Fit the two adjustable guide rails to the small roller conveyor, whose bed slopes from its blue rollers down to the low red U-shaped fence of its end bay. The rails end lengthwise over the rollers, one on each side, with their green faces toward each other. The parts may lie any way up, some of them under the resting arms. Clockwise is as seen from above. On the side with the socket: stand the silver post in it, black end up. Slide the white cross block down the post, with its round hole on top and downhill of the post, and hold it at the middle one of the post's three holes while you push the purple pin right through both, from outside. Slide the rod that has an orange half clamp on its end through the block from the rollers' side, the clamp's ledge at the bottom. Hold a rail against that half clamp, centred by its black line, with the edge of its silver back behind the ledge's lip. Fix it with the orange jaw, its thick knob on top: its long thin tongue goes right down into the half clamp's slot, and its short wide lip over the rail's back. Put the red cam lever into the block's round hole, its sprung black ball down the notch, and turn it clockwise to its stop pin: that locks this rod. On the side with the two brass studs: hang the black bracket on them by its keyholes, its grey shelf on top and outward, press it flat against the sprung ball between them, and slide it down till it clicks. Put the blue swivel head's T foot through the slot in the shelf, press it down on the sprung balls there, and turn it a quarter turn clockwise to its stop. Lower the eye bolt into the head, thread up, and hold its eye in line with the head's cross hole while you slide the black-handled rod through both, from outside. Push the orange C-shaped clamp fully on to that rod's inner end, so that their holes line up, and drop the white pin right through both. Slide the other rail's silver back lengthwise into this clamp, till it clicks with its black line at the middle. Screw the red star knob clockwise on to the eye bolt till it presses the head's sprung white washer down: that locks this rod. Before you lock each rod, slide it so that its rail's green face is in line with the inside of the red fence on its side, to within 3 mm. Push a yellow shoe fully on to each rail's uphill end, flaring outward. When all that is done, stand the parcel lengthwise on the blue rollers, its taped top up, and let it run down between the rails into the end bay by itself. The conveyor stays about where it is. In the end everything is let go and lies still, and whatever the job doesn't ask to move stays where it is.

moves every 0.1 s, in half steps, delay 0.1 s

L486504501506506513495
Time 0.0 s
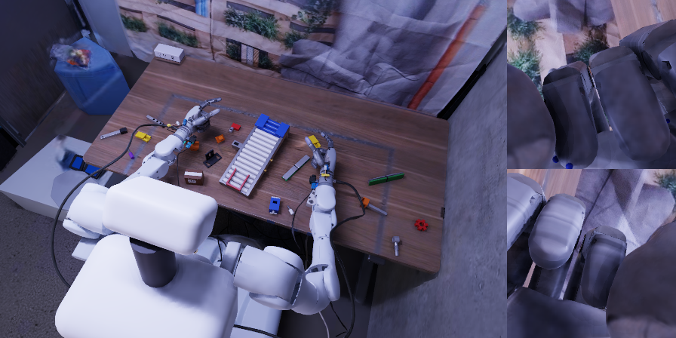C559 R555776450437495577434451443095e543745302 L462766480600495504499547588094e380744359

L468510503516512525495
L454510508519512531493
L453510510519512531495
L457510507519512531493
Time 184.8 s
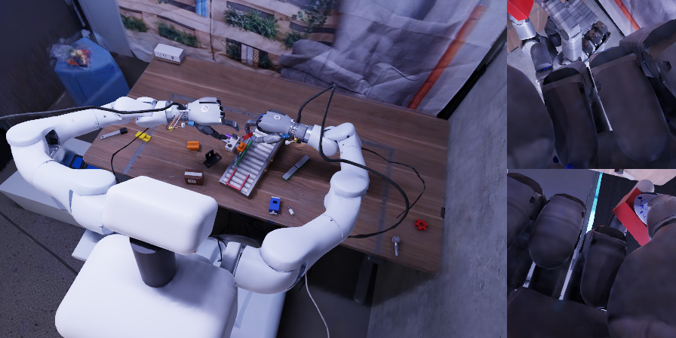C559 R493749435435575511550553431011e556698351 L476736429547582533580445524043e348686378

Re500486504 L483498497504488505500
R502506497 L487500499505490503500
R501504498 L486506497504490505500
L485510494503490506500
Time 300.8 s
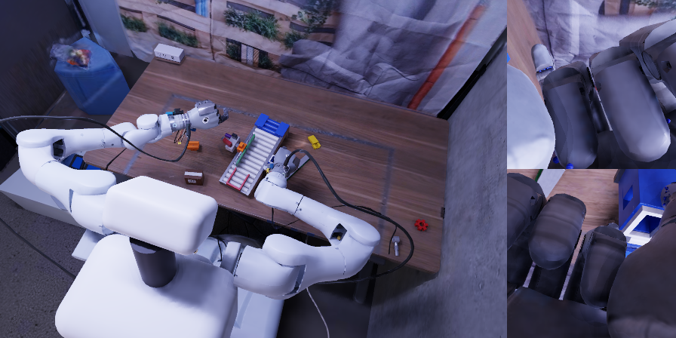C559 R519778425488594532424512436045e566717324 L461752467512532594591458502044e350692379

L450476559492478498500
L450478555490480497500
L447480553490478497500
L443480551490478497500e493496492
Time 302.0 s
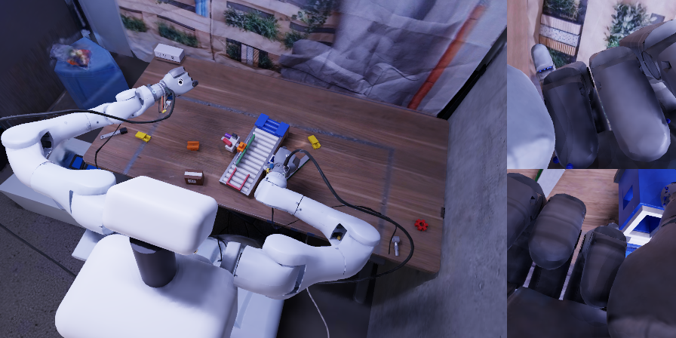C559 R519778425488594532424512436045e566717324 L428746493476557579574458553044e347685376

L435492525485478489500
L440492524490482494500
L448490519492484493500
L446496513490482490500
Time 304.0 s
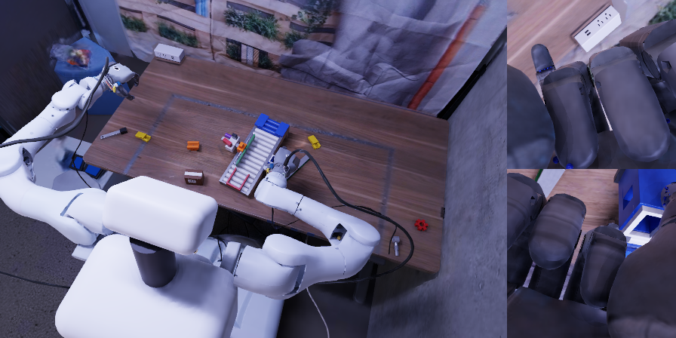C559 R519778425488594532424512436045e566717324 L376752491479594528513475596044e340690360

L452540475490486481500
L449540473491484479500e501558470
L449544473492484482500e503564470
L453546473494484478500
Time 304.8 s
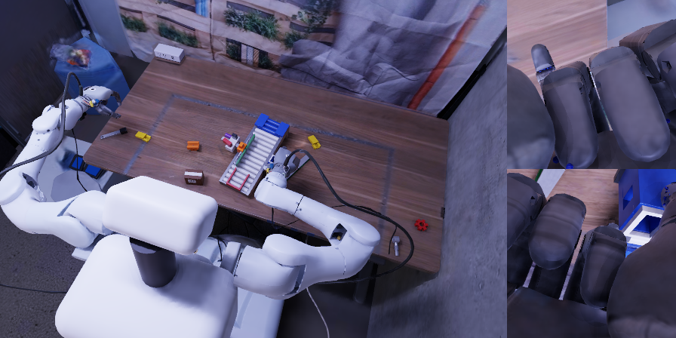C559 R519778425488594532424512436045e566717324 L356770480503599513486487598044e340708350

L455558470495486481500
L461562468495488481500
L462562469497488482500
L466554474498488483500
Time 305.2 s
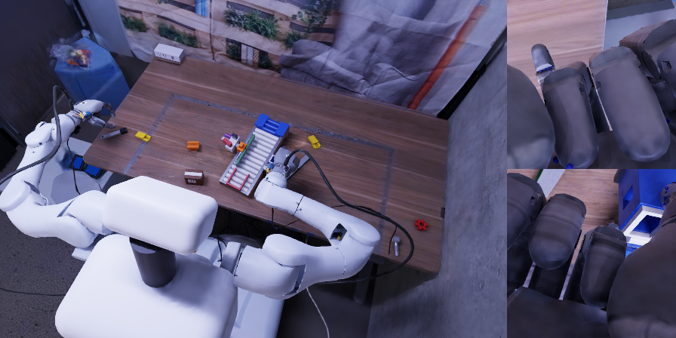C559 R519778425488594532424512436045e566717324 L348781474514598511477493597044e342712348

L478536483498492487500
L482528487499494490500
L485522489500494491500
L484526488498494492500
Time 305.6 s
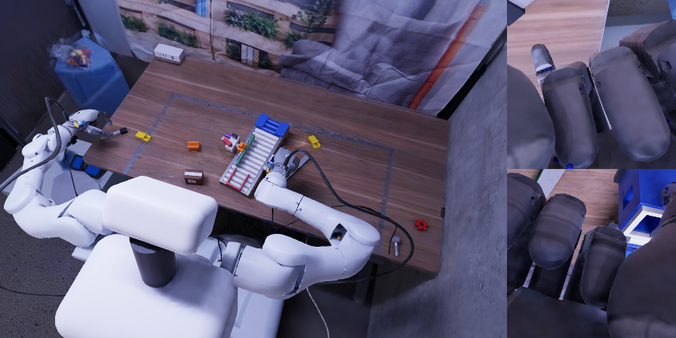C559 R519778425488594532424512436045e566717324 L344788471521597511472496596044e343716348

L488522489499494493500
L490516494499496495500
L494514494500496496500
L493512496500496496500
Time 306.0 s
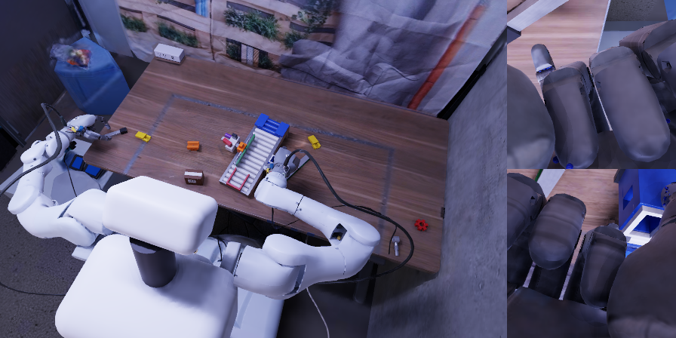C559 R519778425488594532424512436045e566717324 L341793468526596510468498595044e345718349

L494512494
L491512495499498495500
L495510497
L497506501
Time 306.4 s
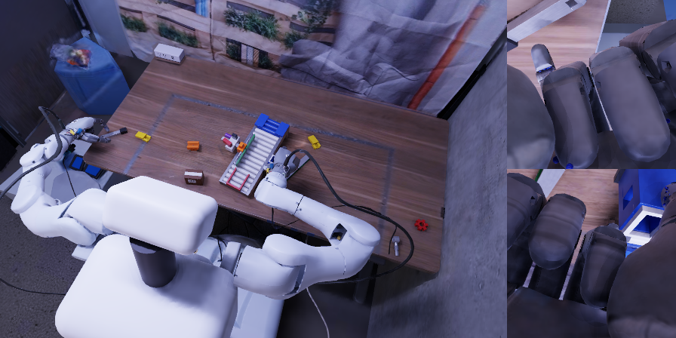C559 R519778425488594532424512436045e566717324 L339795467528596510467499594044e346719350

hold
hold
hold
hold
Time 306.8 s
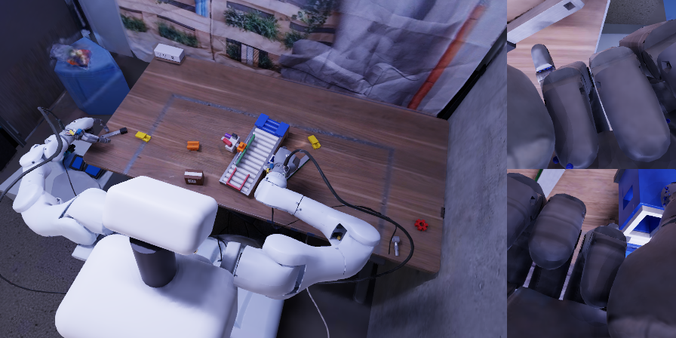C559 R519778425488594532424512436045e566717324 L339795467529595510467500594044e347720351

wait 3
L507502511
L515504522
L522506533503498499491
L525506537503498499491
L527510538503500499489
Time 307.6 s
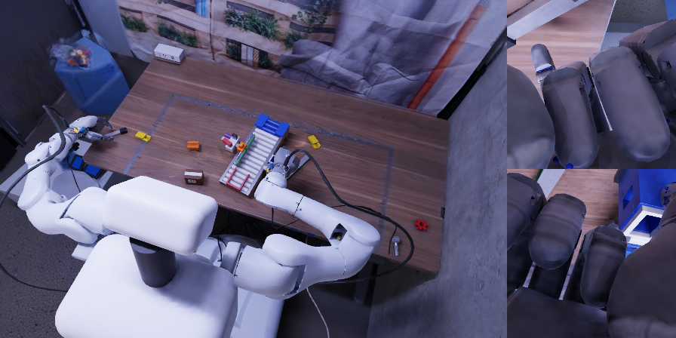C559 R519778425488594532424512436045e566717324 L342797471528595511466499594040e349721354

L527510538503500499493
L523514529503500499495
L517518519
L510520510
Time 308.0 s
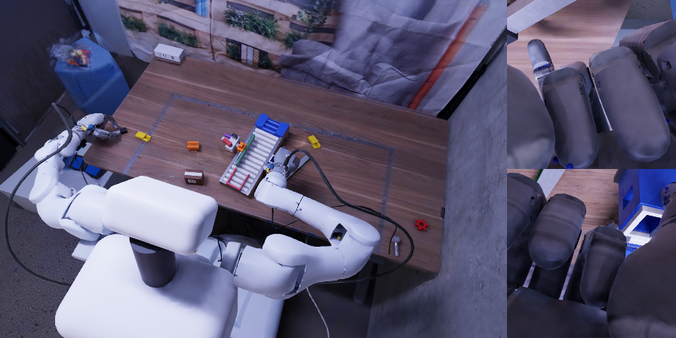C559 R519778425488594532424512436045e566717324 L346799476528595512466498594029e353722360

L508516507
L506510506
L505508503
L503504502
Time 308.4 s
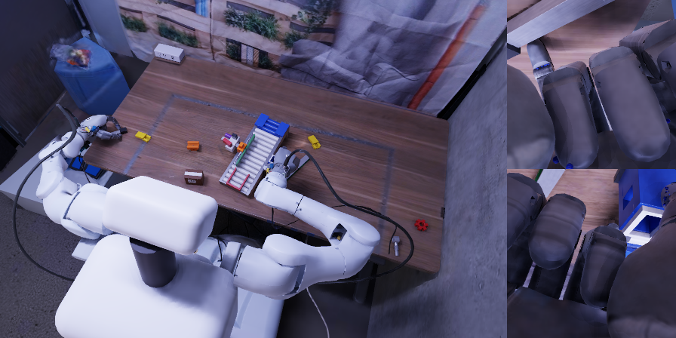C559 R519778425488594532424512436045e566717324 L347803478528595512466498594028e356723364

hold
L501502498498500499473
L501502498498500499473
L500502500499500502489
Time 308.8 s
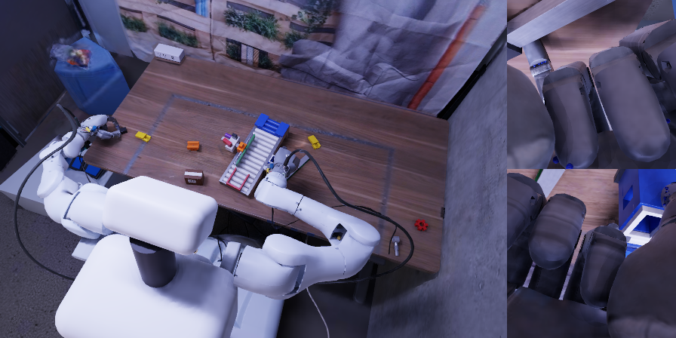C559 R519778425488594532424512436045e566717324 L348803478529595512466498594014e356723365

L500502500499500502489
L499502497500500500489
L497498498
L497496498
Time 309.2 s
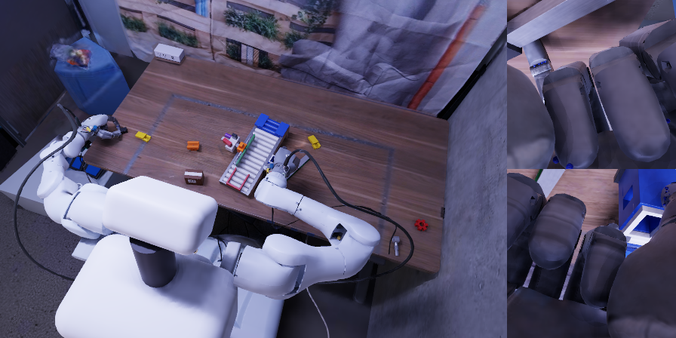C559 R519778425488594532424512436045e566717324 L348803478528595512466498594014e356723364

L497490498
L496482500
L496474500
L497470498
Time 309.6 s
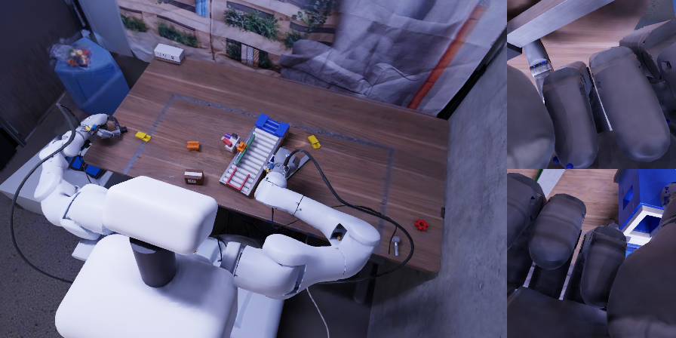C559 R519778425488594532424512436045e566717324 L348801478529595512466498594014e354723362

L495468497
L495468497
L497480498
L497492498
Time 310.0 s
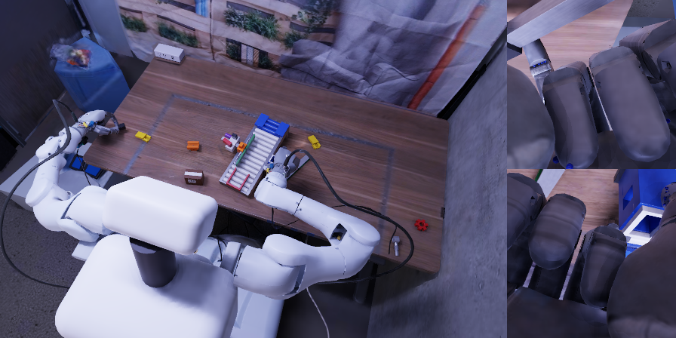C559 R519778425488594532424512436045e566717324 L348795478529595512466498594014e351722357

L497498498
L497498501
L497496501
L497496501
L497496501
L497498501
L497498501
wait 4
R509498489
R518496476
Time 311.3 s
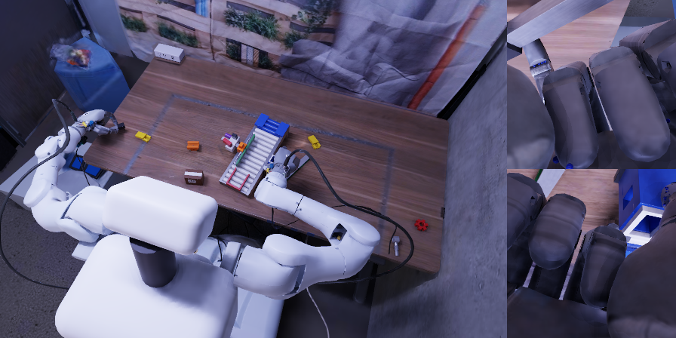C559 R519778425488594532424512436045e566717324 L348795478528595512466498594014e350722356

R528494463
R530496455
R532480479497496498500e536444481
R536462505497492498500e538420498
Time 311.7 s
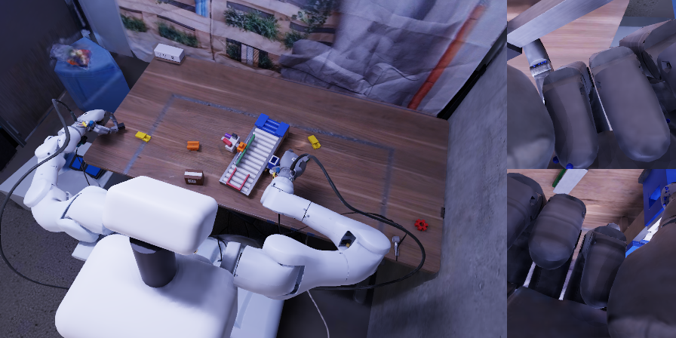C559 R524776419488594533424513436045e571712318 L348795478528595512466498594014e350722356

R543436538500490496500
R544434548499490493500
R542432552498490492500
R544434553497492494500
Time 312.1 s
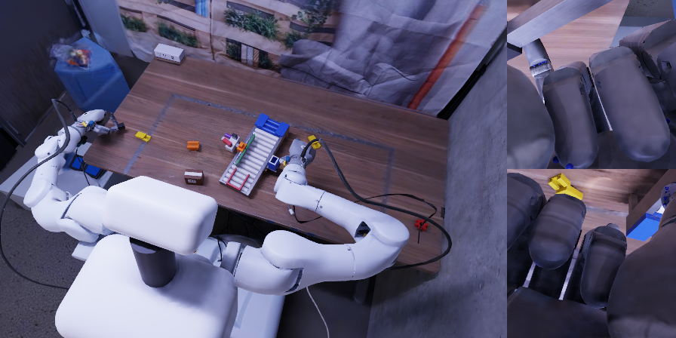C559 R531766425488594531429514431045e577699319 L348795478528595512466498594014e350722356

R545432554497494494500
R547432555496496491500
R531460531497498494500
R510486510
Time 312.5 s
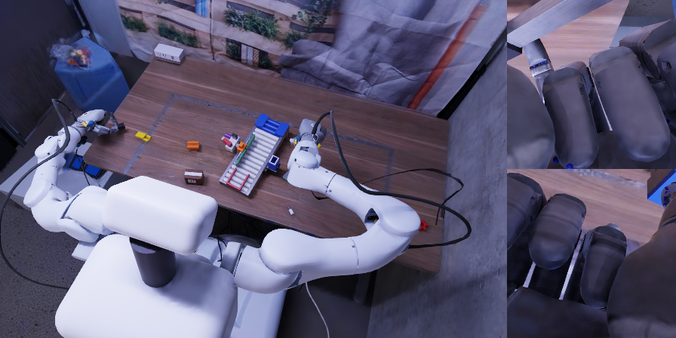C559 R540751437492595529433517427045e579685321 L348795478528595512466498594014e350722356

R499510495
R499512493
R499512495
R499512495
R499510495
R499510493
R499510493
R499510495
R499510495
R499510495
R499510495
R499510495 L520490498500504500490
R499508495 L541478493500506500490
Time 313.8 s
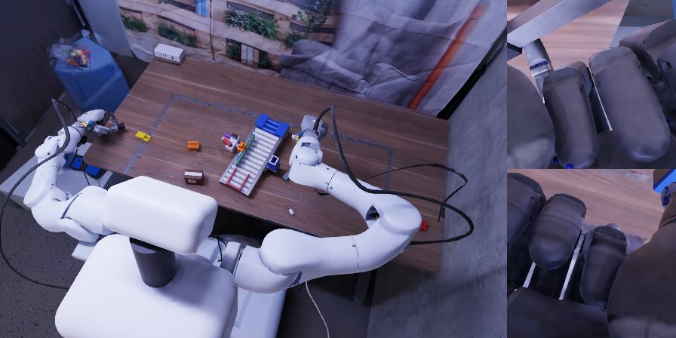C559 R540750438493596529434517427045e579683322 L348794478528595512466498594014e350722356

R498506496 L560468488503510499490
R499504497 L564468484502512501490
R499504497 L553478484502510501490
R499504497 L554476487502510501490
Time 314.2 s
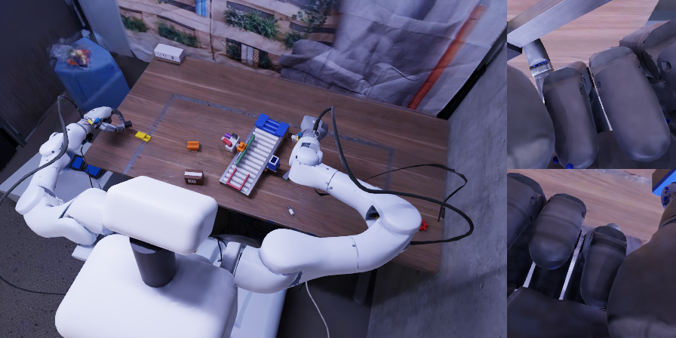C559 R540750438492596528434516427045e579683322 L359789476529595511472497596014e347721350

R499504497 L561472486500512500490
R499504497 L571466485503514499490
L544478491503508499490
L545482489500506500490
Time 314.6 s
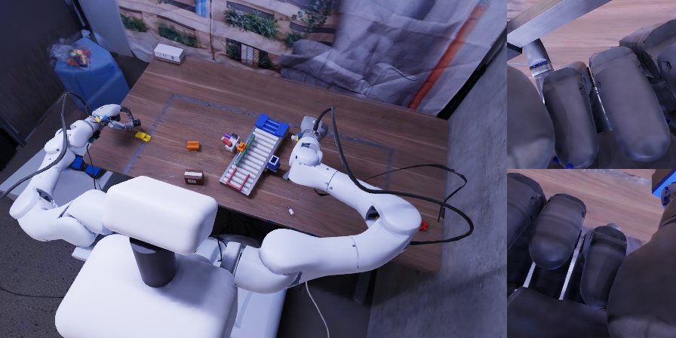C559 R540750437492596528434516427045e579683322 L370783474530595510479496598014e345720346

L555478488500508500490
L572470486503512499490
L544482491503508499490
L545484489502508501490
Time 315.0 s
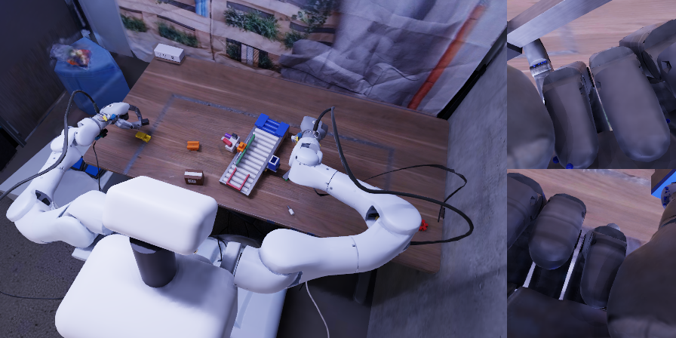C559 R540751437492596528434516427045e579683322 L379779472531595509484496599014e344719344

L556480486500510500490
L574472483503512499490
L546482492503508499490
L548486488500508500490e496492500
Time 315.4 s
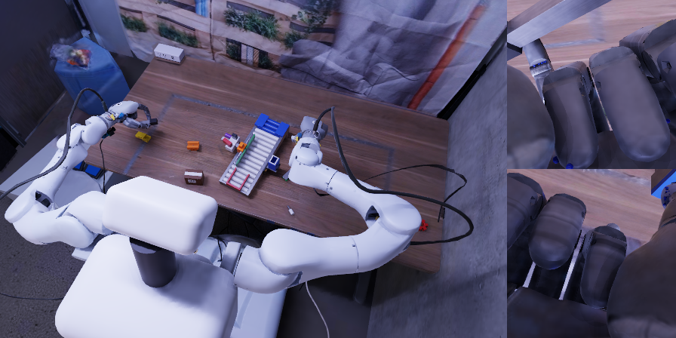C559 R540751437492596528434516427045e579683322 L390775469531595508490494599014e344719343

L559484485500508500490
L575478481502512501490
L549488487500508500490
L549490487500508500490
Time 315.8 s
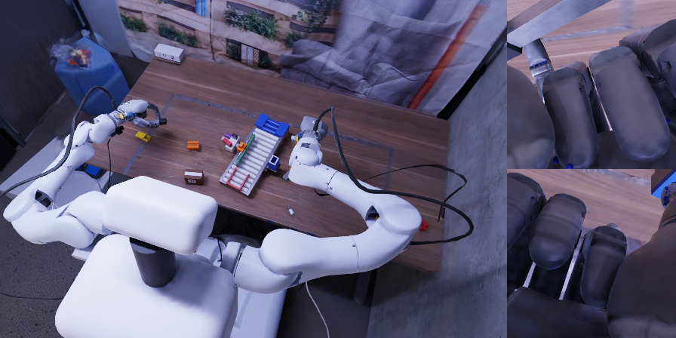C559 R540751437492596528434516427045e579683322 L401772467532595507495494600014e343718343

L561486486500508500490
L577482482502512501490
L550488489502508501490
L551490488500508500490
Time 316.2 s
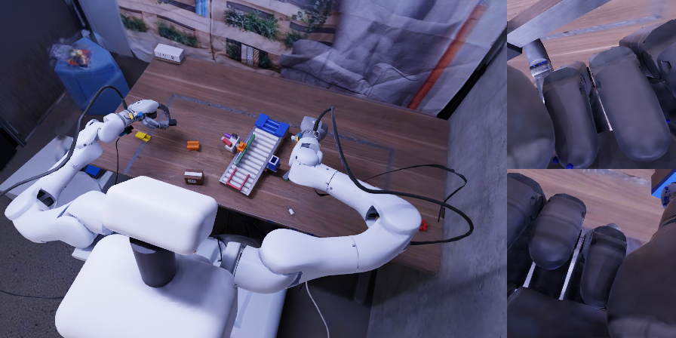C559 R540751437492596528434516427045e579683322 L412769464532595505501494600014e344719344

L560490484500508500490
L578486480502512501490
L551492488502508501490
L551492488500508500490
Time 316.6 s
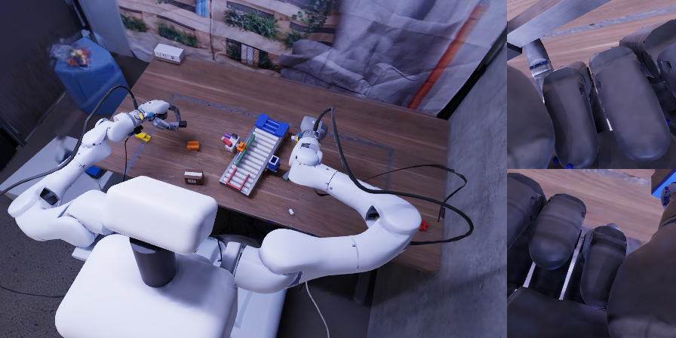C559 R540751437492596528434516427045e579683322 L422768462531595504505494600014e344719346

L560494484500508500490
L577490477500510500490
L552492486500506500490
L551494483500506500490
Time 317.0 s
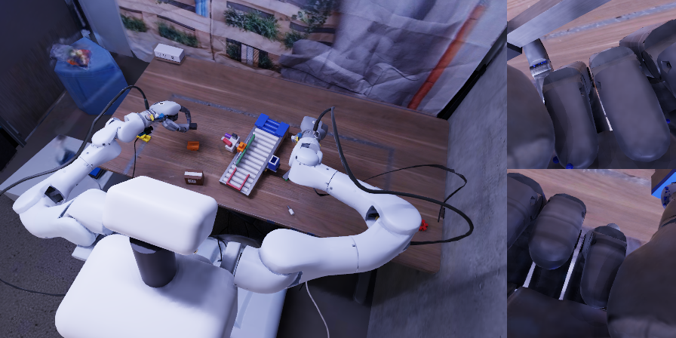C559 R540751437492596528434516427045e579683322 L433767458531595501511495599014e346721349

L561496477500508500490
L578494468500512500490
L550494480501508498490
L549494479501506498490
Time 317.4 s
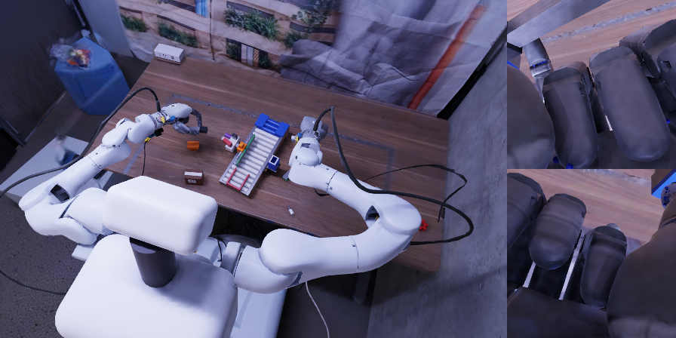C559 R540751437492596528434516427045e579683322 L443767454530595500515496599014e348722351

L559496474500506500490
L576496463498510499490
L552494477498506499490
L549496475498506499490
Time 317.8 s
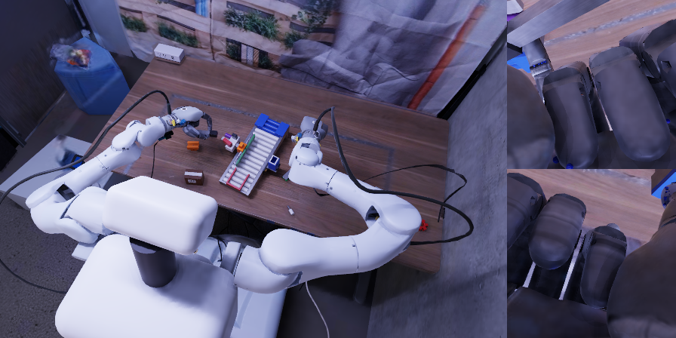C559 R540751437492596528434516427045e579683322 L454766449530595497520496598014e351725353

L556498470500506500490
L568498461498508499490
L569498456498508499490
L569498456498508499490
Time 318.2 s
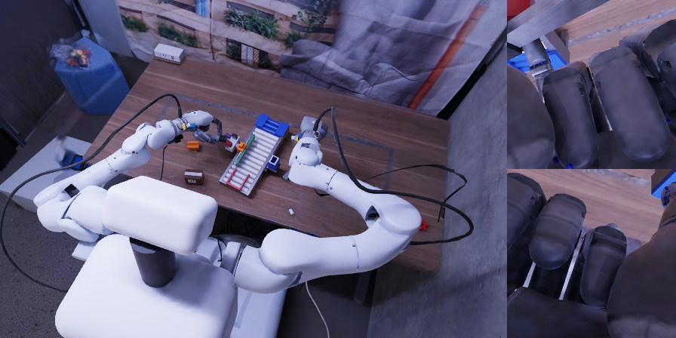C559 R540751437492596528434516427045e579683322 L464767443529596495523498597014e354728355

L566500457498508499490
L564500456497508498490
L564502452497508498490e523514516
L566502448498508499490e526516515
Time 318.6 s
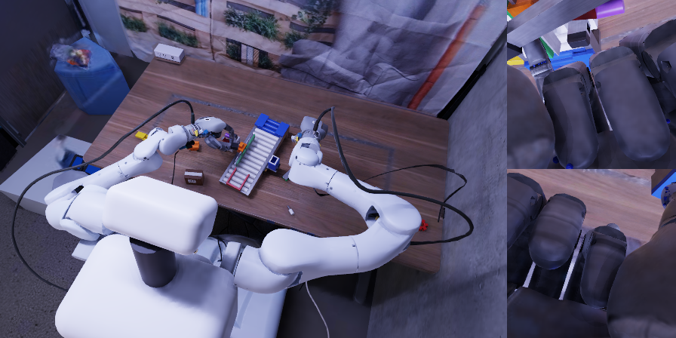C559 R540751437492596528434516427045e579683322 L474767436529595492527499596014e359731357

L544500467
L545500466498506499490
L551506463498504499490
L566506448497508498490
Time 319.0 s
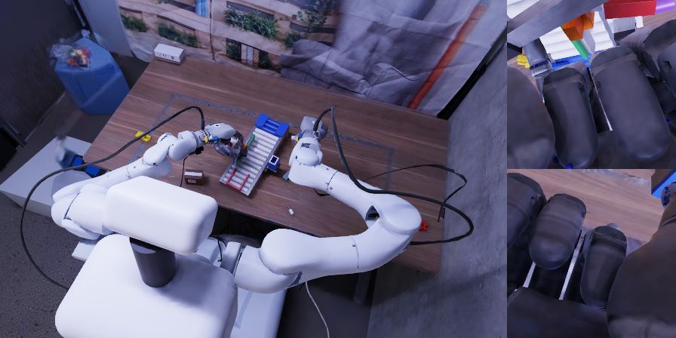C559 R540751437492596528434516427045e579683322 L483769429528596490530501595014e362733359

L546504464497506498490
L547504467498506499490
L553508464
L565512450498508499490
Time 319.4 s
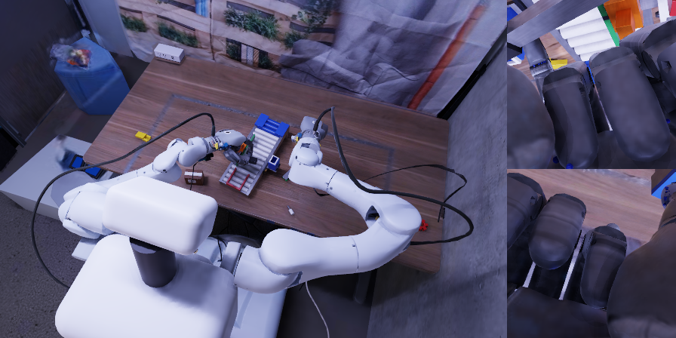C559 R540751437492596528434516427045e579683322 L492771422528595488533502594014e368737360

L544506463498506499490
L543508469499506497490
L552514465
L564520452498506499490
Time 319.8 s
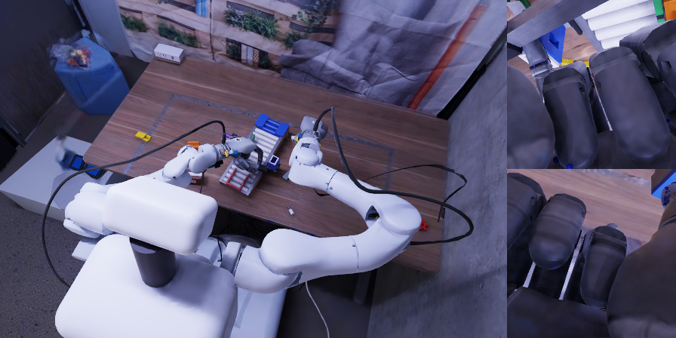C559 R540751437492596528434516427045e579683322 L502774415527595486536503593014e375741361

L546510464498506499490
L544510467501506498490
L550518469503506499490
L563524453499508497490
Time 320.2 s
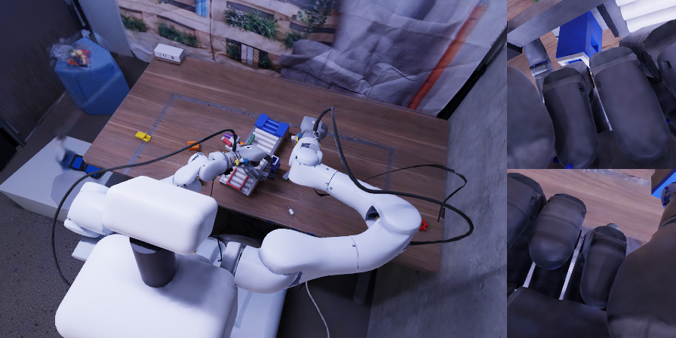C559 R540751437492596528434516427045e579683322 L511777408527595486539503592014e381744360

L545512470
L544514472
L552520470503504499490
L562528455501508498490
